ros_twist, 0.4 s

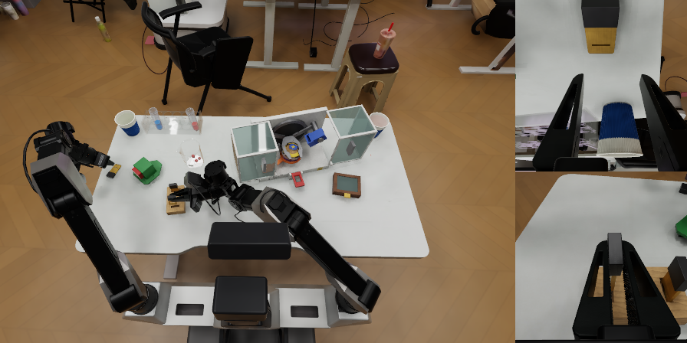R 284 241 92, -13 98 -16, 99 13 1, 10. L 443 519 56, 34 -12 -93, 32 95 -1, 43. Camera -93 -26 896, 51 -1 -86, 0 -100 1

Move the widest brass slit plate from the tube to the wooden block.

right_twist: {linear: {x: -0.001, y: 0.001, z: -0.016}, angular: {x: 0.00, y: 0.00, z: 0.00}}
right_gripper: {position: 0.000}
left_twist: {linear: {x: 0.000, y: 0.000, z: 0.000}, angular: {x: 0.00, y: 0.00, z: 0.00}}
left_gripper: {position: 0.043}
